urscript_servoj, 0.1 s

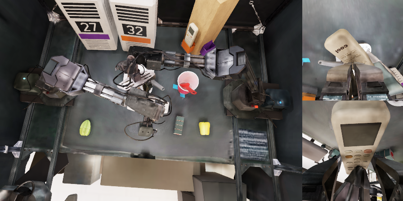R joints -2 37 -38 24 96 50, -68 40 159, -42 -10 -90, 58 -79 -18, 45. L joints -18 37 -39 17 113 77, -78 22 175, 37 24 -90, -2 97 26, 0. Camera -266 -15 873, 26 1 -97, 7 -100 1
servoj([-0.0433, 0.6480, -0.6592, 0.4251, 1.6749, 0.8707]) # right
rq_move(87) # right
servoj([-0.3074, 0.6435, -0.6849, 0.2994, 1.9654, 1.3353]) # left
rq_move(255) # left

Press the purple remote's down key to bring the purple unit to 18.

rq_move(255) # right
servoj([-0.3082, 0.6391, -0.6665, 0.2924, 1.9557, 1.3252]) # left
